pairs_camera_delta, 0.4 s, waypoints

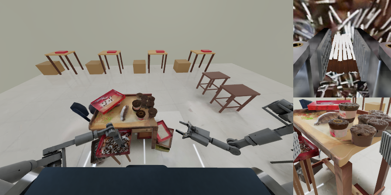R 244 220 640, -81 -27 52, 57 -54 62, 78. L -227 463 802, 15 78 60, 45 49 -75, 23. Base. Camera 745, 0 -75 -66

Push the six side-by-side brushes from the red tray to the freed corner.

R: position x=+0 y=+0 z=+0 rotation rx=+0.1 ry=+0.0 rz=+0.1 grip=+2 | L: position x=-1 y=+0 z=-6 rotation rx=-0.6 ry=-0.2 rz=+0.2 grip=-3 | base forward=+0 left=+0 turn_left=+0.0
